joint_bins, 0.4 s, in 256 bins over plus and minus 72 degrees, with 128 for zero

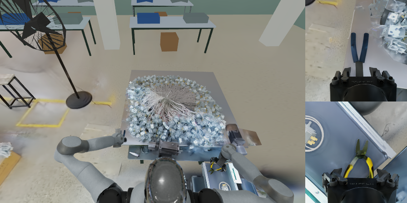R joints -156 -5 91 97 -21 28 -58, 327 -505 11, 0 0 -100, 73 69 0, 90. L joints 137 35 -64 -104 -139 8 -37, 532 316 51, 46 6 -89, 14 -99 1, 51. Camera -129 46 1280, 69 0 -72, 2 -100 2

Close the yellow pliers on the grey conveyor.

128 128 128 128 128 128 128 124 127 128 128 128 128 129 128 22
